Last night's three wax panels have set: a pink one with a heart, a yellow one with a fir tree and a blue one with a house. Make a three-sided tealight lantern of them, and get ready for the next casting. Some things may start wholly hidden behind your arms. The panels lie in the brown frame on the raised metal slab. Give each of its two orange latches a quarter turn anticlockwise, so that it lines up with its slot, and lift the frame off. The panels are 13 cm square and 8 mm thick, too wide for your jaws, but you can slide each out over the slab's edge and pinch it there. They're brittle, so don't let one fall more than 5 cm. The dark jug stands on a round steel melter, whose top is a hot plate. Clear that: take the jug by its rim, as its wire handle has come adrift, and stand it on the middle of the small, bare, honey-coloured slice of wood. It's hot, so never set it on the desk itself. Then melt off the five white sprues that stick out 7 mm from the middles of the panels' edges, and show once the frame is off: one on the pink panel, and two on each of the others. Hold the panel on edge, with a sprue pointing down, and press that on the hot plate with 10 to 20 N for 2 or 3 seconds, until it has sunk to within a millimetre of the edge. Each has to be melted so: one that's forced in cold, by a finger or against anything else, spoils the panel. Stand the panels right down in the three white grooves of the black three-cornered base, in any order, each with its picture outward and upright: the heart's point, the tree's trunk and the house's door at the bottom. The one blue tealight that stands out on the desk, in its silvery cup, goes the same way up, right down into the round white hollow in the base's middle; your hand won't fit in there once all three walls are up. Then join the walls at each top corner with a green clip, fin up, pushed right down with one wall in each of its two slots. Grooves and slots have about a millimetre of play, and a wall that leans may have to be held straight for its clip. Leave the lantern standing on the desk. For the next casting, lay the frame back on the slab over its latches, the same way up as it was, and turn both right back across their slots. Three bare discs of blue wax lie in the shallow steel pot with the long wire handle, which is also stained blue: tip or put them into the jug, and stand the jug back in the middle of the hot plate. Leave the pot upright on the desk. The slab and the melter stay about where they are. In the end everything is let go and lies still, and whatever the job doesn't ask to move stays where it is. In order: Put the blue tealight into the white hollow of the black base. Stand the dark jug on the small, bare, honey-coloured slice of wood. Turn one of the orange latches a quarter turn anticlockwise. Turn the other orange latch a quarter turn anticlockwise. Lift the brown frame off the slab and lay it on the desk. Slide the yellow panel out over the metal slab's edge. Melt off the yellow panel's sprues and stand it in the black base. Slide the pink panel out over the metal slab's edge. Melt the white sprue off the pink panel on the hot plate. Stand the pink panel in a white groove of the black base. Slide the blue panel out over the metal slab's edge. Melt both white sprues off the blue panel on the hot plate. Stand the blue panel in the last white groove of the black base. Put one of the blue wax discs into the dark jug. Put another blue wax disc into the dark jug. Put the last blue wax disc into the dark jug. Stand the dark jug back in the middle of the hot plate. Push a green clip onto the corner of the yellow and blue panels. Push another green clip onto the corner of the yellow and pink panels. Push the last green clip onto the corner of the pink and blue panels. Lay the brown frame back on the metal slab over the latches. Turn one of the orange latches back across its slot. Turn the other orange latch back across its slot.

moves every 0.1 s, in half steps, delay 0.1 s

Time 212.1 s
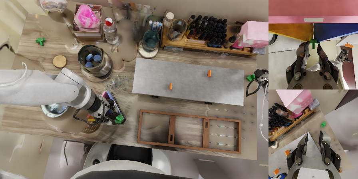C580 R629688299527580553575517436038e625611194 L482691254554577465554500584024e394585261

R533602514478566500500 L452458539511502506500
R533612514478566500500 L450476546518504511500
R535588514479554496500 L428490562530510521500
R532562516484542493500e425518610 L409496580540514529500
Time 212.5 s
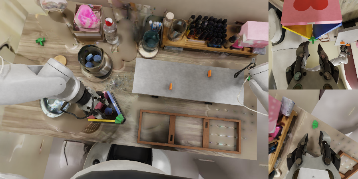C580 R636708300544587522536505407038e617616216 L471685262547583471557496582026e387580254

R517528515493520493500 L401496592545516532500
R506506509 L397496593547516534500
L395498593547516534500
Re496482511 L397500591547516534500
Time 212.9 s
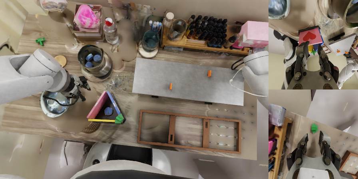C580 R639714303549587512523500403038e609617228 L450685282523597497569486571026e383575247

Re494478513 L397512591545516534496
R507494503 L398524586545516532500
R503496504 L398542584543516533500
L401554578541514533500e511520526
